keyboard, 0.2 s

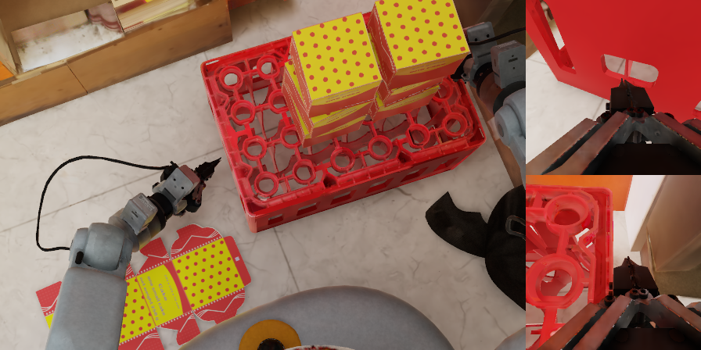R 340 1171 510, -18 66 72, 95 -7 31, 0. L -85 1283 309, 61 47 63, 69 6 -72, 0. Camera 1365, 0 98 21, 100 0 0

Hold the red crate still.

L> a4 r3 s15 k2 e1 j2 z14
